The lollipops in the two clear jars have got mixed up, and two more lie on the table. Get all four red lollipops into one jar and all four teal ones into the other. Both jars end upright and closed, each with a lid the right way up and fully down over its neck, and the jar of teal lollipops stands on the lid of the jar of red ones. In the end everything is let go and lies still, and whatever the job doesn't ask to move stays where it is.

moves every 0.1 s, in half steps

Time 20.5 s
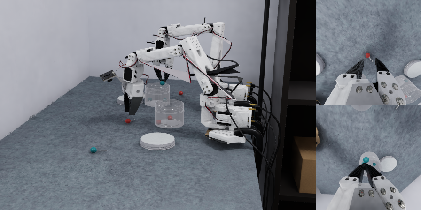C516 R502573577492600505400492498001 L484584537487599509461487591031

R491488530503516508500
R490488526503512508500
R491488520503510508500
R493488517503510508500
R493488517503510508500
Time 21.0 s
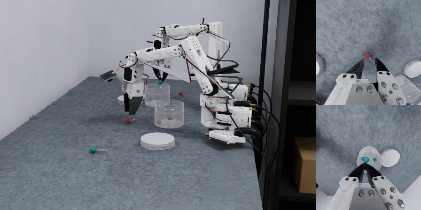C516 R501573582491599506401491508001 L484584538487599509460487591031

R491488518503508508500
R491486516503506508500
R492486514503506508500
R493486509503504508500
R495486505503502508500
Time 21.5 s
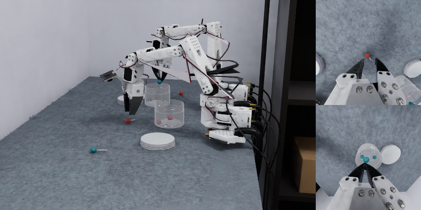C516 R500574585491599506401490513001 L484584538487599509460487591031

R494486503503500506500
R494486503503500506500
R494486503503500506500
R496484501503500508500
R496488501503500506500
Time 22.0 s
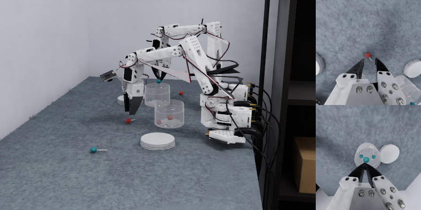C516 R500573586489599507402489513001 L484584538487599509460487591031

R498492500
hold
hold
hold
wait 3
R504516497500500498500 L489508498500500502500
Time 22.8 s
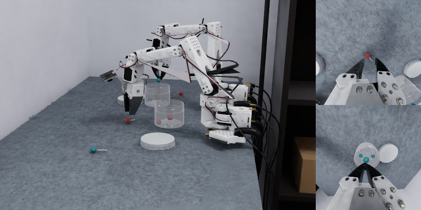C516 R499573586488599508402487513001 L484585538488599508460487591031

R507534495497500496500 L479518494501500504500
R507550495497500494500 L485524493500500502500
R504558497497500494500 L491526493500500500500
R506554497497500494500 L497524496
R506546497 L497524496
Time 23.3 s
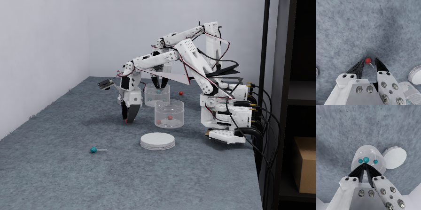C516 R499583586489599508402488513001 L482590538487599508460487591031

R504526497497500496514 L497514496500502502495
R504512497497500496513 L501508494498502498495
R504506497500500498509 L501508494498500498489
R504508497 L501508494500500498489
R504506497 L501506494500500500489
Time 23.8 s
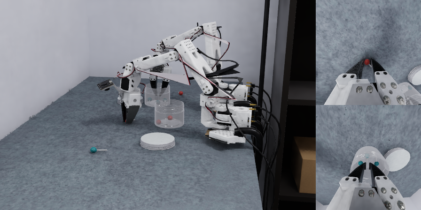C516 R500585585490599507402489513013 L481591538486599509460486591017

R502506498 L501506494500500500490
R502506498 L503506493497500496492
L501506496497500496494
L501506496500500498495
L502504498500500498495
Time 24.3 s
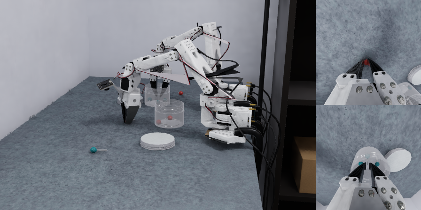C516 R500585585490599507401489514013 L481591538485598509461486591012

R498474500500500502500 L502484498500500500505
R496448503503500504500 L500464498
R495428505503502508500 L513440502500506500500
R497426505503502508500 L524424512501514504500
R501448508503512506500 L527416514503516508500
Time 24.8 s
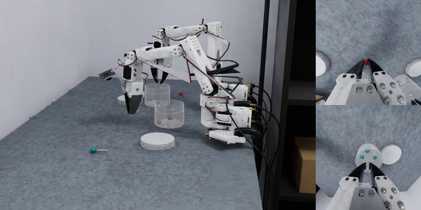C516 R500574585490599507402489515013 L485581536490599507463490592012

R504468513501522506500 L533424513503516506500
R508476513499524504500 L526432510503512506500
R510484512499526504500 L534436508503516504500
R512492512498528502500 L540432509503522506500
R514494510498522500500 L534436510503520508500
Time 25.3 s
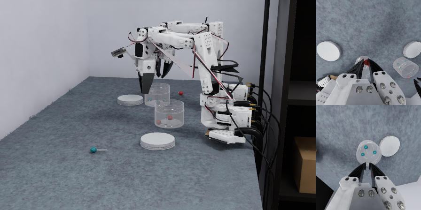C516 R502570588489599508408487537013 L494568536494600506475493597012

R514494512498526500500 L544474509503522506500
R515494514498534502500 L558502508503530508500
R512494510498522502500 L543508505503522504500
R512494510498522502505 L533512504503518504500
R515494516498532502505 L538520510503524506500
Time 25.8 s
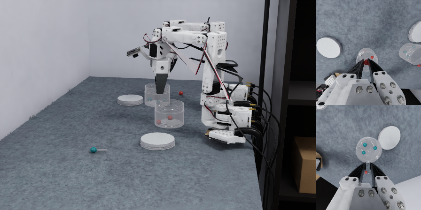C516 R505569592489599509420486558016 L505570536495600506493493600012

R515494518498536502500 L534518506503520504500
R515494516498536502500 L523510504503514504500
R515492516499536504500 L510498508505508505500
R512492520501536506500 L502492510505506505500
R514496520499536506500 L499488508507504507500
